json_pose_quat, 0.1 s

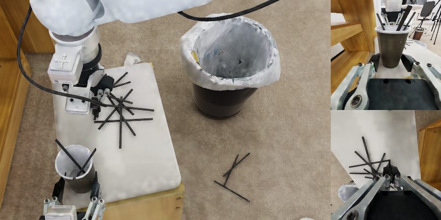R 534 -8 440, -4 4 -100, 72 69 0, 3. L 434 95 455, 75 -62 -23, -64 -77 0, 56. Camera 130 149 1138, 39 -33 -86, -64 -77 0
{"right": {"position": [0.534, -0.008, 0.440], "rotation": [0.028, -0.391, -0.920, -0.011], "gripper": 0.003}, "left": {"position": [0.434, 0.095, 0.455], "rotation": [0.212, 0.736, -0.267, 0.584], "gripper": 0.056}}

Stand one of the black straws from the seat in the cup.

{"right": {"position": [0.533, -0.008, 0.444], "gripper": 0.000}, "left": {"gripper": 0.051}}
